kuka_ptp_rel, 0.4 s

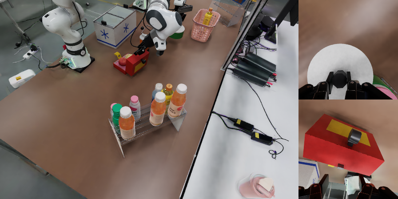R joints -6 23 21 -105 0 86 5, 416 -391 203, -66 -5 -75, 18 -98 -9, 59. L joints -30 23 -13 -111 7 139 -9, 502 111 156, 9 -7 -99, -57 -82 0, 28. Camera 867 -1152 877, -24 54 -81, 88 47 5

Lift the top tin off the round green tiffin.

R: PTP_REL {A1 0.13, A2 -7.59, A3 1.82, A4 -8.89, A5 -1.51, A6 6.73, A7 -4.88}
R: GRIP(66.1)
L: PTP_REL {A1 0.12, A2 6.05, A3 0.89, A4 2.50, A5 1.35, A6 3.52, A7 0.40}
L: GRIP(0.0)
